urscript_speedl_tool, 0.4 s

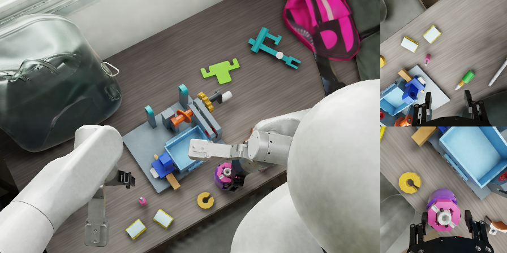R 101 1144 270, -25 97 5, 10 -2 99, 61. L -170 1033 216, 0 100 0, -100 0 0, 56. Camera 1220, 0 95 32, 100 0 0

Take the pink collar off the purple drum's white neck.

speedl(in_tool([0.001, -0.002, 0.000, -0.19, 0.00, 0.67]), a=5) # right
rq_move(31) # right
speedl(in_tool([0.000, 0.000, 0.000, 0.00, 0.00, 0.00]), a=5) # left
rq_move(54) # left
